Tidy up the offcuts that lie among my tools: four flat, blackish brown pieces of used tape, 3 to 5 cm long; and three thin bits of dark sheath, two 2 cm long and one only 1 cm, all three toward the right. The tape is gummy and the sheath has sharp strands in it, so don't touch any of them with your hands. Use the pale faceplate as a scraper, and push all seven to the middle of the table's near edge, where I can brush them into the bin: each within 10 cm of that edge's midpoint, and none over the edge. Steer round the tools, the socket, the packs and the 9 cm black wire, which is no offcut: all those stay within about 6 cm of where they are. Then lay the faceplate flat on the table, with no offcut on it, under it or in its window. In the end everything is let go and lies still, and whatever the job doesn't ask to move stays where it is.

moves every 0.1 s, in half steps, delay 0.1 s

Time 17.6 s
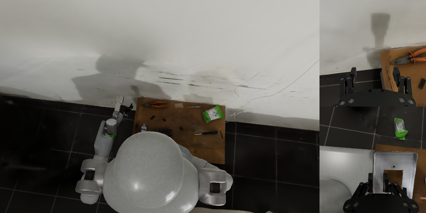C572 R468847279438579499498500600020e573768242 L444815360518561577597500477070e415769232

R482504500497502505490
R484504500499504504490
R484502500
R489502498
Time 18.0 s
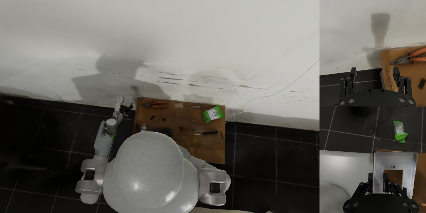C572 R465847279436577499499500600020e571769242 L444815360518561577597500477070e415769232

R494500499
hold
hold
R500510498502498508490
R500518498505496515490
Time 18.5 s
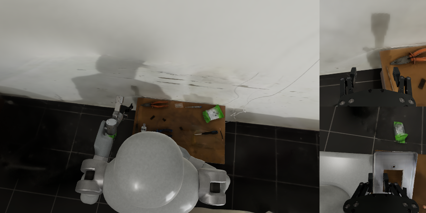C572 R463848279435576499499500600020e571769242 L444815360518561577597500477070e415769232

R510526498504498507490
R512526497
R515514501
R521508501500504498490
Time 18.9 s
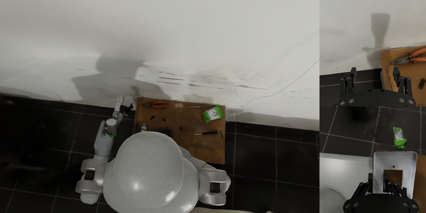C572 R464851279431572500498498600020e571769241 L444815360518561577597500477070e415769232

R542508503499510496490
R555506500499512496490
R566506499499514496490
R569506499499514496490
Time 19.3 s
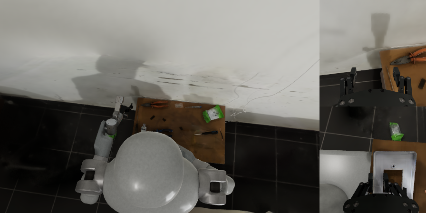C572 R472852280432573505504497600020e576767238 L444815360518561577597500477070e415769232

R570506494497514497490
R570504494498514498490
R572504492500514498490
R572504490500514498490
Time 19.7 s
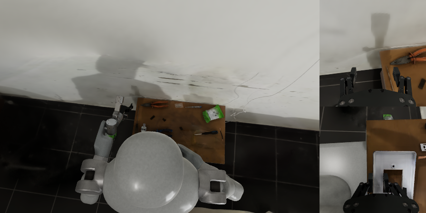C572 R486853280434574511514498599020e585763232 L444815360518561577597500477070e415769232

R561504488500512498490
R551504490500510498490
R535502492498508498490
R523502495
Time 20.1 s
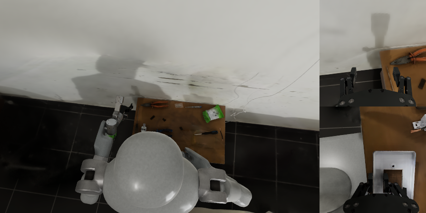C572 R496853279435574516522498598020e591759227 L444815360518561577597500477070e415769232

R500482502498504500490
R486462509498508502490
R481446527495520505490e495500477
R488442536489530507490
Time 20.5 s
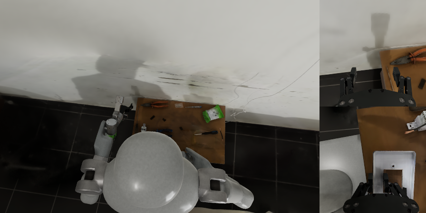C572 R497848280436574519529500596020e592758225 L444815360518561577597500477070e415769232

R483454551487534507490
R481472560489532507490
R479482568490534509490
R481490568488534509490
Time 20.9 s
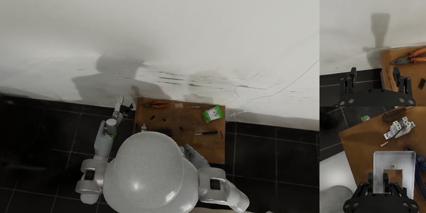C572 R494840291438573528550510586020e587760222 L444815360518561577597500477070e415769232

R483494568487534507490
R483492571489534507490
R481490572490534509490
R480492572490534509490
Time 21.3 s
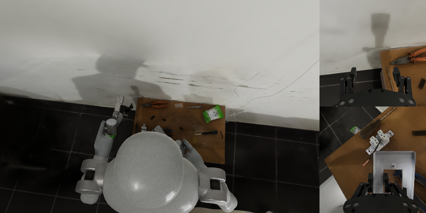C572 R491839305442573536569520570020e576766222 L444815360518561577597500477070e415769232

R477494571489534507490
R475494569487534507490
R470494566488534509490
R466494567490534509490
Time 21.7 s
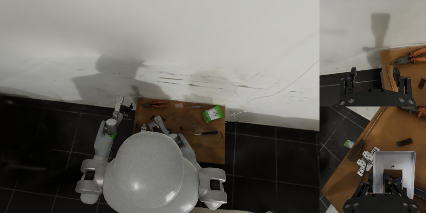C572 R486838319449574544583529548020e561770225 L444815360518561577597500477070e415769232

R463496564488534509490
R461496562488534509490
R459496563488534509490
R455496564488534509490e436494551
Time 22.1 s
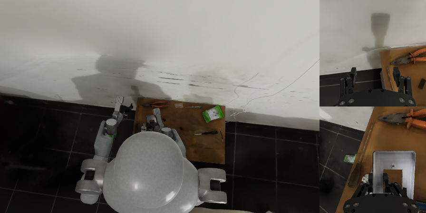C572 R481838330456576549590535526020e545772229 L444815360518561577597500477070e415769232

R455496564490534509490e473496570
R459496565491530506490
R476496540495514503490
R480498537497512503490
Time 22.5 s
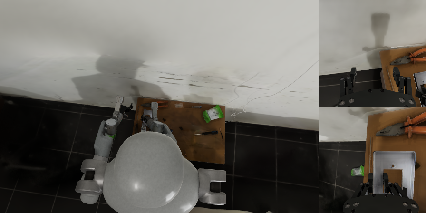C572 R472839343465578552590543498020e536770243 L444815360518561577597500477070e415769232

R480508539493520504490e510490570
R481502543494518501490
R494500530500508498490
R494508518500508500490
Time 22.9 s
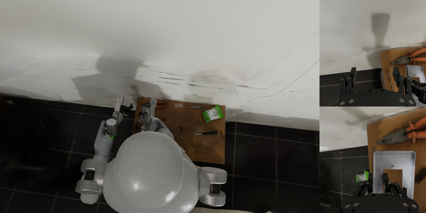C572 R469840350469579552588545485020e536769254 L444815360518561577597500477070e415769232

R492516512497510503490e506490536
R494516512498508500490
R501512514500506498490
R495512507498506500490
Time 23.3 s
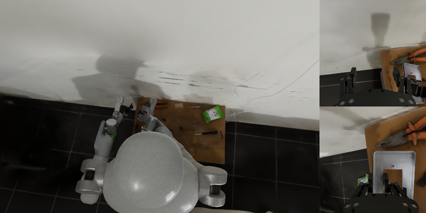C572 R467843352472580553586545478020e537767260 L444815360518561577597500477070e415769232

R496508511498506500490
R496510509498506500490
R496508511500506500490
R497504507
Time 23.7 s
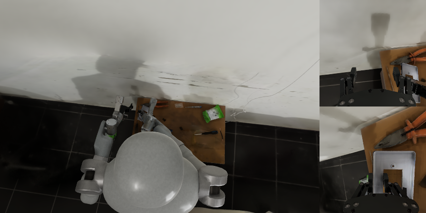C572 R467846354474581553584546472020e537765264 L444815360518561577597500477070e415769232

R497498507
R497498503e505496511
hold
R505500503
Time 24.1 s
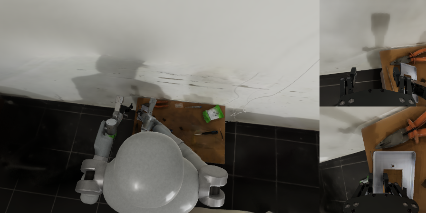C572 R466846354474581553584546472020e537764267 L444815360518561577597500477070e415769232

R504502501
hold
hold
hold
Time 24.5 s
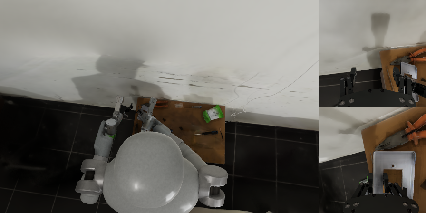C572 R466846355474581553584546472020e537764267 L444815360518561577597500477070e415769232

hold
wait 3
R500514502
R500528502
R500526500
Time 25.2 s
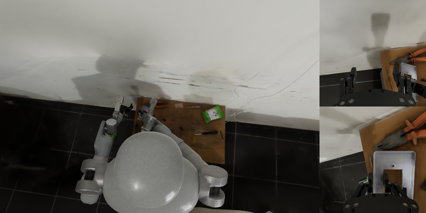C572 R467848354474581553584546471020e537763268 L444815360518561577597500477070e415769232

R503514503
R516508496500494498490
R532506489498490498490
R556506485500488498490
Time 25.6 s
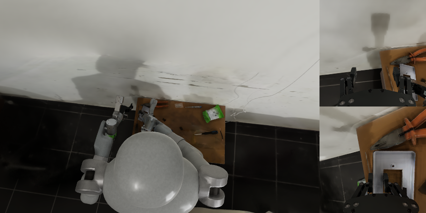C572 R468851354472581552585546474020e540762270 L444815360518561577597500477070e415769232

R569506480499488496490
R548506485497492497490
R548506487
R560504484500496498490
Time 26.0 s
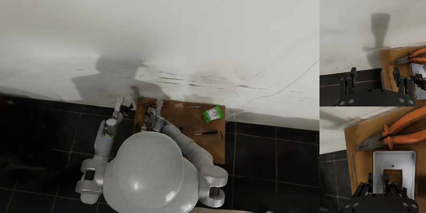C572 R479851352470581550587544480020e552764268 L444815360518561577597500477070e415769232

R559508489
R555506492498502498490
R566506491498506498490e548498487
R560506495499506496490
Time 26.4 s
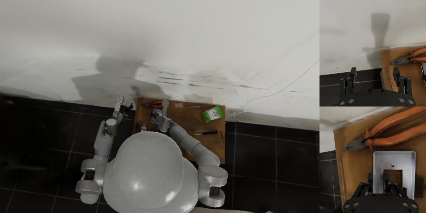C572 R489851350470582550588544480020e560765266 L444815360518561577597500477070e415769232

R558506493499508496490
R564504492498512498490
R558504495498510498490
R558504495499514496490
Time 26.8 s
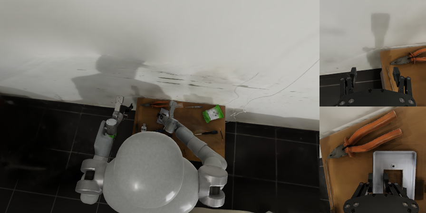C572 R502852350475582551587542474020e568764263 L444815360518561577597500477070e415769232

R567504495499522496490
R554504494498518498490
R545504498498522500490
R548504502498532500490e488514472
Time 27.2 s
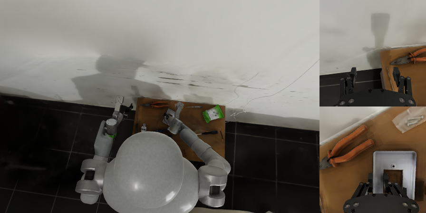C572 R515852350484583553583540462020e572765259 L444815360518561577597500477070e415769232

R545504500498538498490e479516472
R536504496498538500490
R534504494498536500490
R537504494498538500490
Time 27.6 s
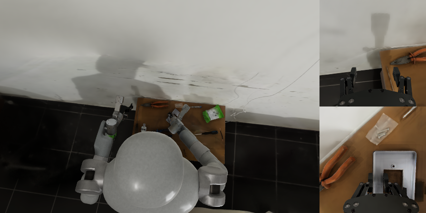C572 R525853351500583555571539441020e570767255 L444815360518561577597500477070e415769232

R535504490498538500490
R534504486498536500490
R533504482498536500490
R531504483498536500490
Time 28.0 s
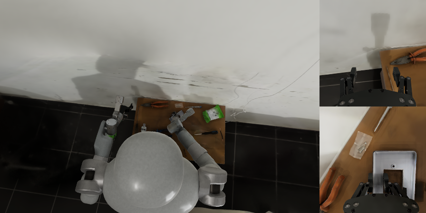C572 R534853349516584552552538424020e566768253 L444815360518561577597500477070e415769232

R529504481498536500490
R528504479498538500490
R527504475498538500490
R525504474498536500490
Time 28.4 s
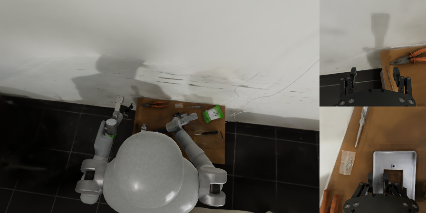C572 R541853346530584546529538412020e561769252 L444815360518561577597500477070e415769232

R524504468498536500490
R525504464498538502490
R521506446497536503490
R517506431496532501490
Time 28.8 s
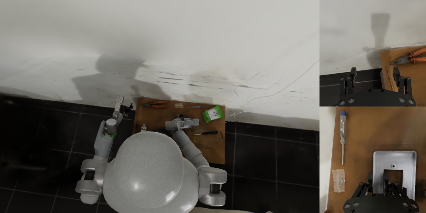C572 R548853340541584535504537407020e558770251 L444815360518561577597500477070e415769232

R506506447496520501490
R498506445496514501490
R493504432496516501490
R493506440497512503490
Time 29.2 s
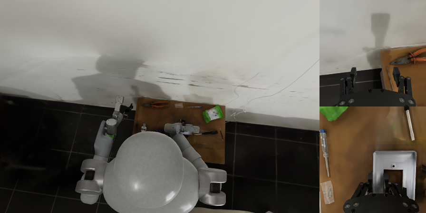C572 R550853328546585527489536407020e557771245 L444815360518561577597500477070e415769232

R489504441
R484504430e486504438
R484506440496500501490e477504444
R481508443495500503490
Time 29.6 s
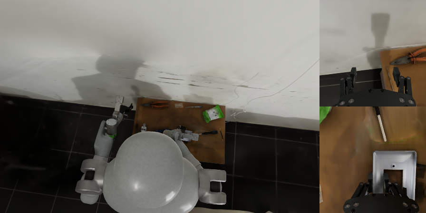C572 R548853317547585525486535408020e556772236 L444815360518561577597500477070e415769232

R483504444
R487506452496498501490
R489506461e479498462
R497492488496500501490e474500477
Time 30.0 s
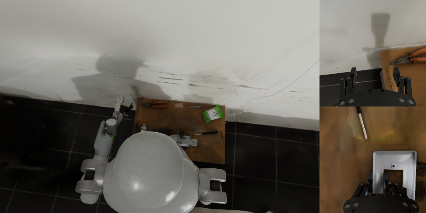C572 R545854308546585524486534407020e555772229 L444815360518561577597500477070e415769232

R497484507493502504490
R504490526486500503490
R505502530480500504490
R503504524484500504490
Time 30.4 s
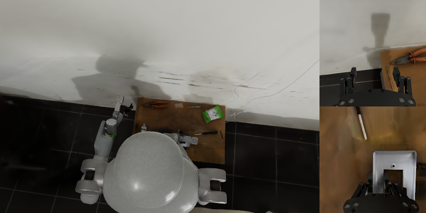C572 R545853308544588516486525404020e552772230 L444815360518561577597500477070e415769232

R502504518488500503490
R498510509488502503490
R497512505488502503490
R497512507490502502490
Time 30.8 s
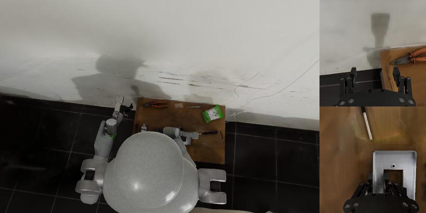C572 R546855312543590508486516402020e546772236 L444815360518561577597500477070e415769232

R497512507491502504490
R499510506491500504490
R499504504
hold
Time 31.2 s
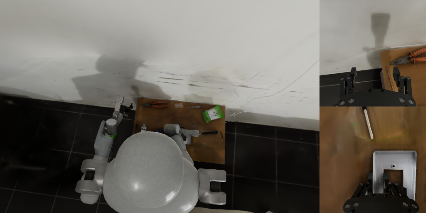C572 R547857313542591502486509401020e542772239 L444815360518561577597500477070e415769232

hold
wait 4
R514486491501494494490
R531472483500490490490
R537480465499482488490
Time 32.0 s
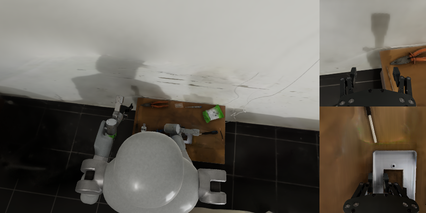C572 R548855314544590504488510401020e540772238 L444815360518561577597500477070e415769232

R549486462500474482490
R558490458499470476490e557500442
R559490462499470476490e555496444
R558500464499470476490
